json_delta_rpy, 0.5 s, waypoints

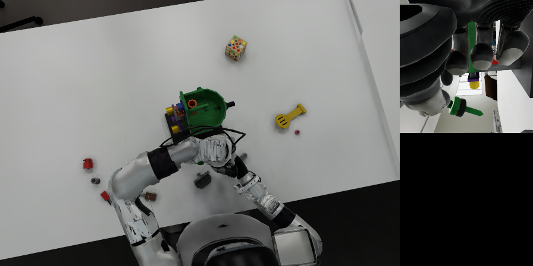R 227 -11 134, 7 95 31, -100 8 -1, 14, tips -6 -84 130, -9 -112 130, 2 -77 89, 16 -82 84, 33 -86 75. L 226 -9 169, 6 55 -83, 1 -83 -56, 7, tips -3 85 130, -5 105 129, 3 80 84, 18 83 80, 32 84 73. Camera 136 38 864, 24 -4 -97, -17 -99 0

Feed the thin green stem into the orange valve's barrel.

{"right": {"position": {"x": 0.9, "y": -2.1, "z": -1.3}, "rotation": {"roll": 0.2, "pitch": 0.5, "yaw": -0.3}, "grip": 0.21, "thumb": {"thumb_x": 0.2, "thumb_y": -0.6, "thumb_z": -0.3}, "index": {"index_x": 0.1, "index_y": 0.9, "index_z": -0.3}, "ring": {"ring_x": 0.0, "ring_y": 0.0, "ring_z": -0.1}}, "left": {"grip": 0.00, "thumb": {"thumb_x": -0.1, "thumb_y": -0.2, "thumb_z": 0.1}, "ring": {"ring_x": 0.0, "ring_y": 0.0, "ring_z": -0.1}}}
